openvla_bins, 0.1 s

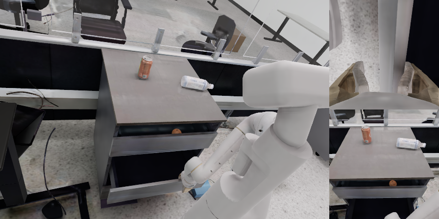R 105 437 1261, -22 55 81, -24 -83 50, 63. Camera 700, 29 -71 -64

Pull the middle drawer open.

130 131 124 124 128 126 89
